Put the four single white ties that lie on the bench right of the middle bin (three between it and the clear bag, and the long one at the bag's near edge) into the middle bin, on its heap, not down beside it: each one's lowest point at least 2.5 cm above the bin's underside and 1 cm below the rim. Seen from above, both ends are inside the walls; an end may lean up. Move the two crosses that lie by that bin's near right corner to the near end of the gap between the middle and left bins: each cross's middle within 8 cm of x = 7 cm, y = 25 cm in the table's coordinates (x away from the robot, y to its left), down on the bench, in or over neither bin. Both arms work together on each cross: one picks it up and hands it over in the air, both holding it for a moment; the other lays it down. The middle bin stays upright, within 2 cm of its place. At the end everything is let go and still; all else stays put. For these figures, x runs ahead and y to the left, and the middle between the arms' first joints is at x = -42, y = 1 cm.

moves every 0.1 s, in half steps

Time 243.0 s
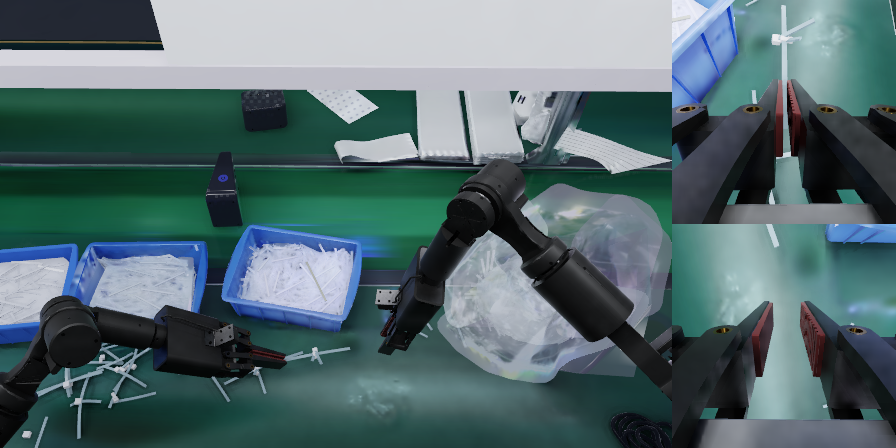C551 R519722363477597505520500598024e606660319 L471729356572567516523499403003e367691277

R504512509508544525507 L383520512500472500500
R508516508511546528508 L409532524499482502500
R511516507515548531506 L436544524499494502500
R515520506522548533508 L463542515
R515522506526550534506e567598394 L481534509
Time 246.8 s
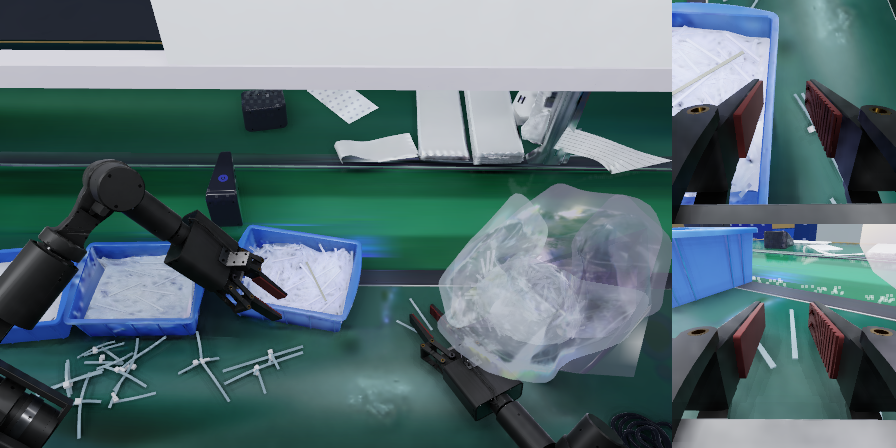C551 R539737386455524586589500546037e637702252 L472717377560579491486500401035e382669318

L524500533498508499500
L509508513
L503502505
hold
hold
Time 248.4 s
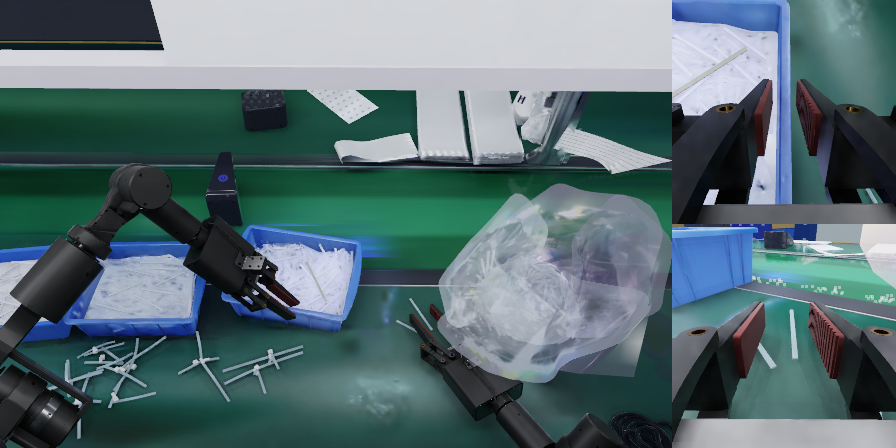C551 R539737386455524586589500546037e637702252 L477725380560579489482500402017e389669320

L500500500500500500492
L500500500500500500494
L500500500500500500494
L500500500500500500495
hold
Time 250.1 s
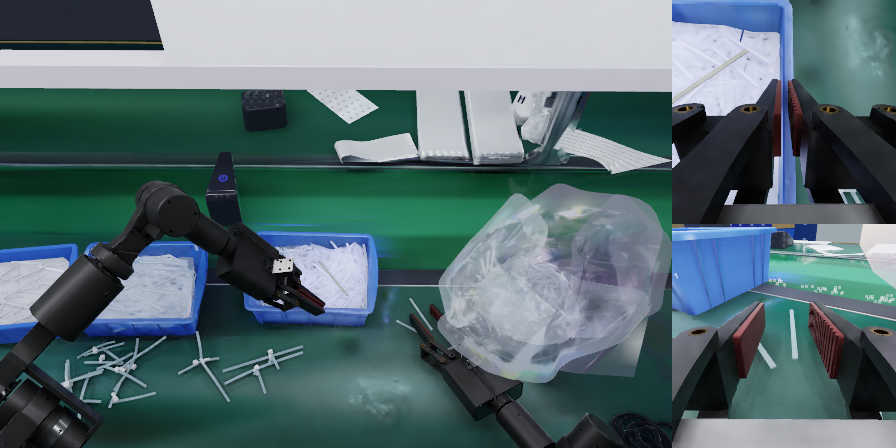C551 R539737386455524586589500546037e637702252 L490725381561579498497500400005e393673318

L531500500500492500500
L529500499502492501500
L530502497502494501500
L527500499501494498500
L525500498501494498500
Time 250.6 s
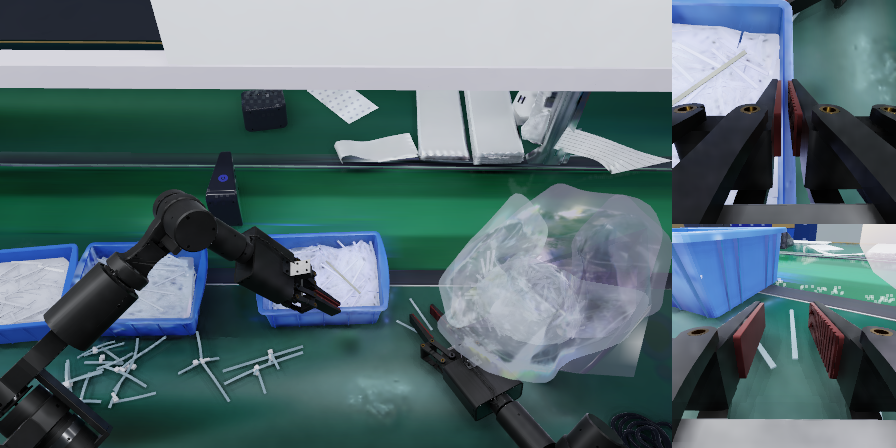C551 R539737386455524586589500546037e637702252 L498725381561579503505500400005e396675317

L515502500
L506500500
hold
hold
R500506506500500500492 L506500500
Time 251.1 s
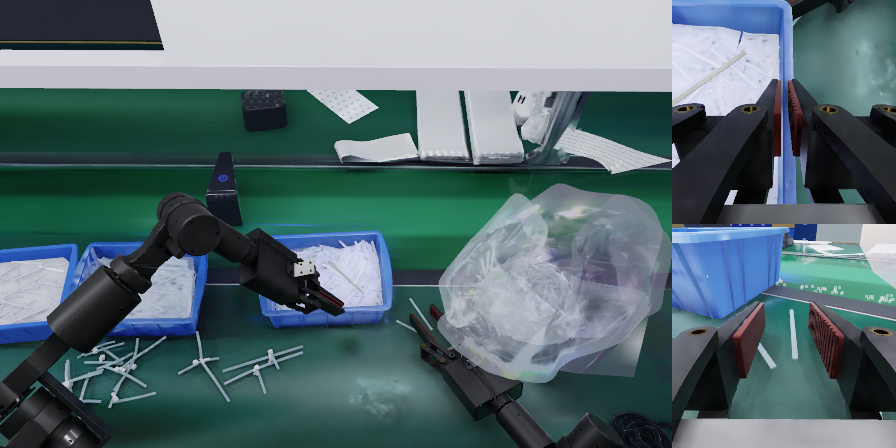C551 R539737387455524586589500546037e637702252 L499725381561579504506500400005e397675316

R501510513500502500492 L512500501
R502512517500504500484 L514500502
R500510516500506500489 L514500502
R500512508500504500493 L508500502500500500521
R498514501 L502500501500500500521
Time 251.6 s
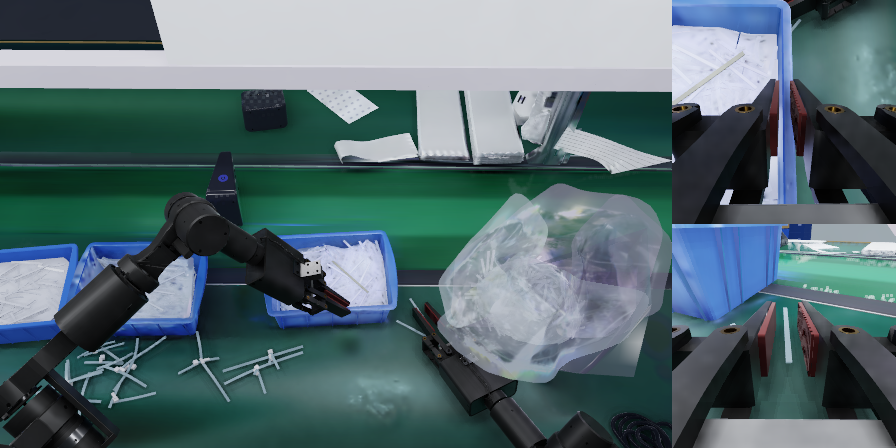C551 R540740390458524587590500544018e632703251 L502725381562579504506500400008e398675317

R500510500500500500488 L500500500500500500517
R500504500500500500492 L499500502500500500506
R500502500498500499492
hold
hold
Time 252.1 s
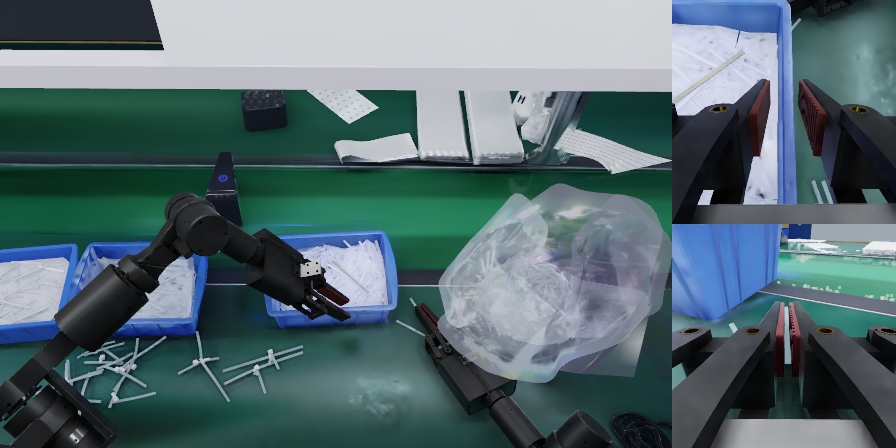C551 R539740390458524587590500543004e632703252 L501725381561579503506500400024e398675317

hold
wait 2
R501488498 L496486499
R503474495 L494470500
R505470489 L494462500
R506470485 L493462502
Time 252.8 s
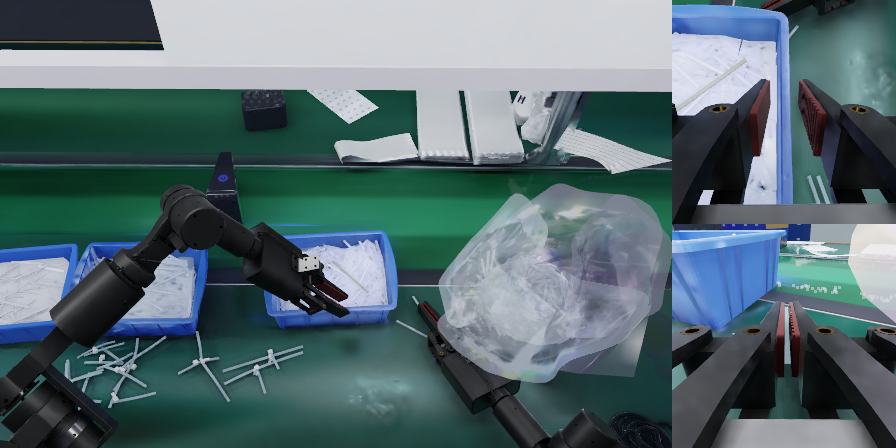C551 R540736389458524587590500543003e635702252 L501720381561579503506499400024e397674317

R504484491 L483476495
R501494498 L473488491501498498500
L445490479501492496511
L419490468502490494511
L400490463502486484540
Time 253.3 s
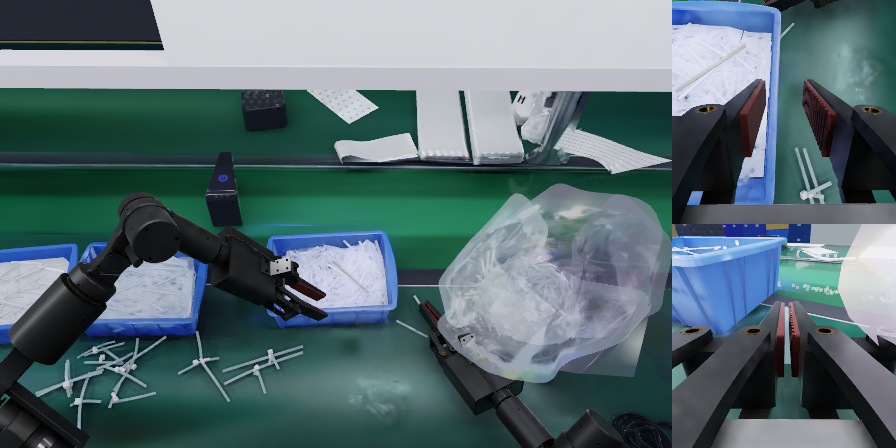C551 R540734388458524587590500543003e636702252 L489715376565576507511500401036e385678310

L393490459502484478534
L388494456503484474540
L390494454505484472523
L389496452503486480514
L389494452501488488505
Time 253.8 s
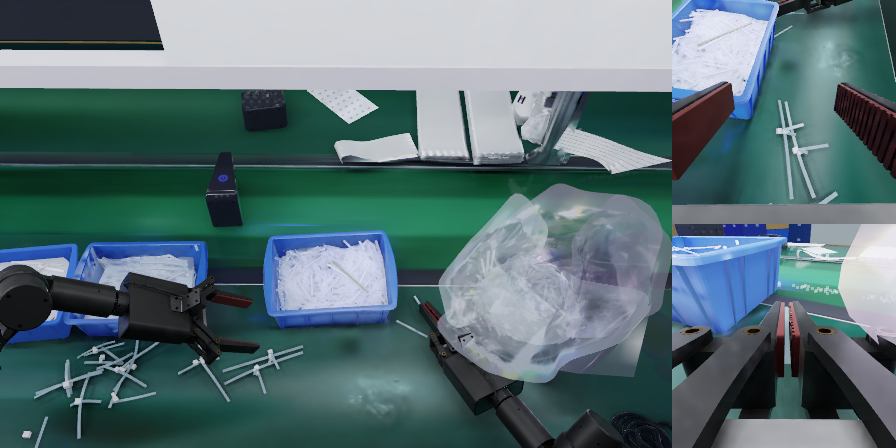C551 R540734388458524587590500543003e636702252 L462712365578560518523500403079e362687280

L389494452500490494500
L391492452499492496500
L400492455499492498500e466492419
L407492459498492499500e474492427
L435494471
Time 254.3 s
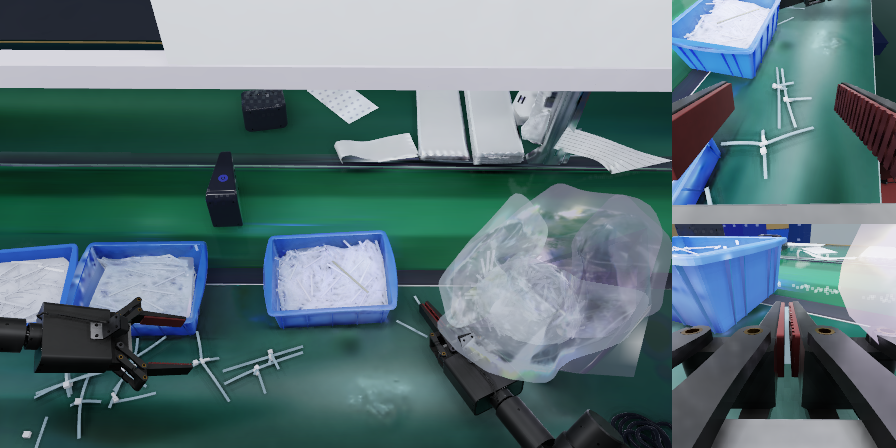C551 R540734388458524587590500543003e636702252 L437710354578558524529500404079e352685260

L458498481
L482500491
L494500498
hold
hold
R496490501500506500500
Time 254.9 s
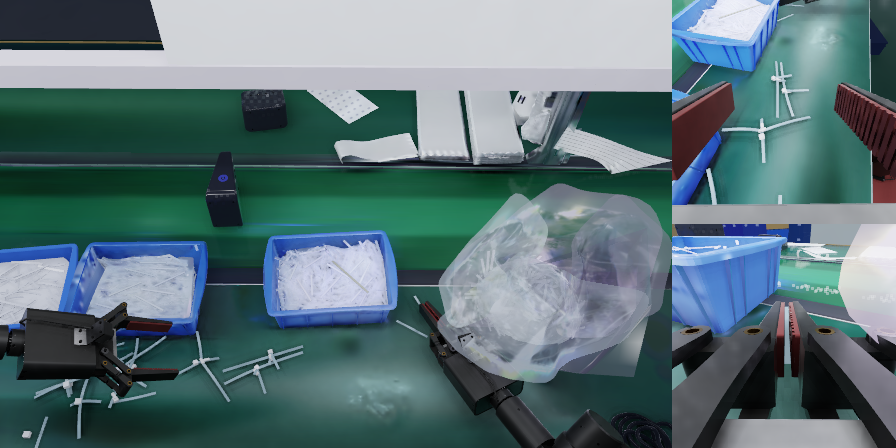C551 R541734388459525588591500542003e634702251 L434709352578558524530499404079e350684256

R491478502500510500500
R485464500502518501500
R485460502500526500500e377514441
R481454503499532502500
R478450505499532504500
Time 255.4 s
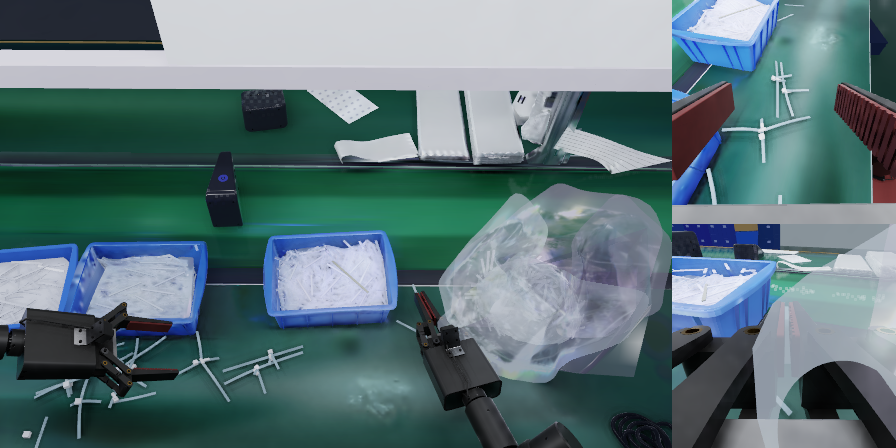C551 R537725389477524594597498524003e610704242 L434709352578558524530499404079e350684256

R476452504499532504500e364478474
R474452505499530502500e421484531
R460448512501524496500
R448448517503518497500
R421468527502498499500e484490593
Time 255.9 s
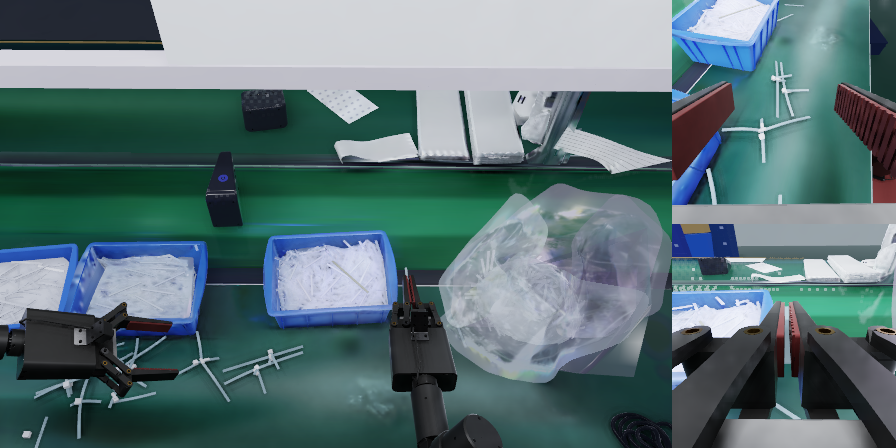C551 R528715392498525597600500503003e590700249 L434709352578558524530499404079e350684256

R400484536502480499500e508494593
R395500536502470501500
R396508534500466500500
R413522531500472500500e534486590
R431526527501478502500e534482592
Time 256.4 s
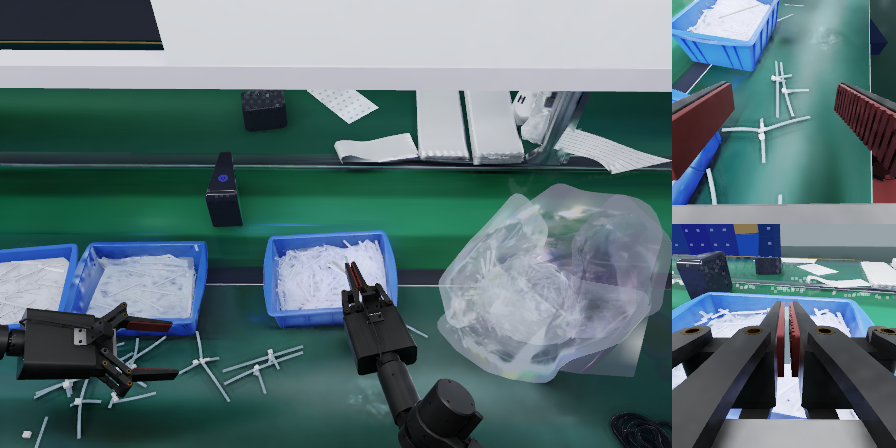C551 R503717399474524593596501526003e594698269 L434709352578558524530499404079e350684256

R457526522503484497500
R476522514501492498500
R490514508500496500513
R497506503500498500513e512492526
R500502500500500500510e512492524
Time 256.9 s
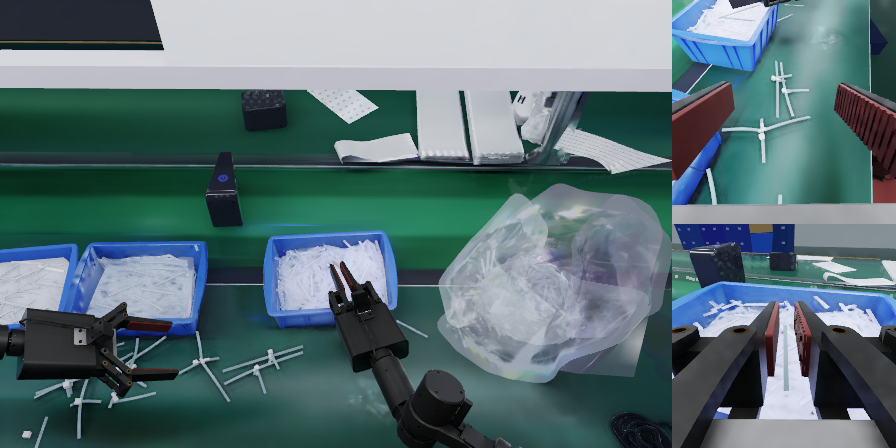C551 R498721402469524592595500532013e597695277 L434709352578558524530499404079e350684256

hold
hold
hold
hold
R510494492
R523488483498502499500
